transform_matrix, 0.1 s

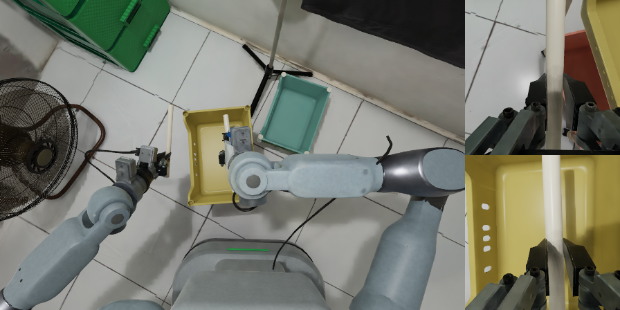R 389 60 436, 27 20 -94, 12 -98 -17, 15. L 385 271 400, 52 -17 -84, -18 -98 9, 15. Camera 294 11 1231, 11 5 -99, 1 -100 -5
right matrix: 0.955 0.123 0.270 0.389 0.070 -0.977 0.200 0.060 0.288 -0.172 -0.942 0.436; gripper: 0.015
left matrix: 0.837 -0.180 0.517 0.385 -0.104 -0.980 -0.172 0.271 0.538 0.090 -0.838 0.400; gripper: 0.015

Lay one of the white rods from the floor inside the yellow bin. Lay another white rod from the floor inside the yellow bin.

right matrix: 0.956 0.107 0.273 0.387 0.061 -0.984 0.170 0.092 0.287 -0.146 -0.947 0.429; gripper: 0.000
left matrix: 0.837 -0.180 0.517 0.385 -0.104 -0.980 -0.173 0.271 0.537 0.091 -0.838 0.400; gripper: 0.000
